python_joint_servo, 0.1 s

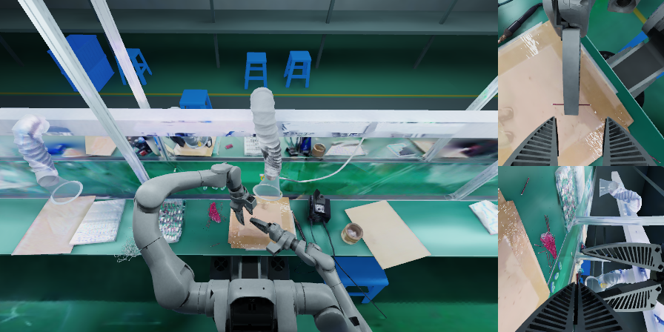R joints -119 -36 8 -134 -51 34 17, 400 -11 142, 58 80 -16, 11 12 99, 1. L joints -43 33 127 -108 -51 17 -62, 406 19 160, -16 -21 -97, -82 58 1, 64. Camera -111 11 1214, 64 0 -77, 0 -100 0
right.servo_j([-2.072, -0.636, 0.134, -2.336, -0.887, 0.590, 0.300])
right.gripper.move(0.001)
left.servo_j([-0.743, 0.568, 2.211, -1.893, -0.888, 0.298, -1.074])
left.gripper.move(0.064)

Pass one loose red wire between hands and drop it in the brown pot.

right.servo_j([-2.176, -0.637, 0.241, -2.334, -0.810, 0.612, 0.283])
right.gripper.move(0.000)
left.servo_j([-0.780, 0.618, 2.247, -1.955, -0.812, 0.245, -1.083])
left.gripper.move(0.065)
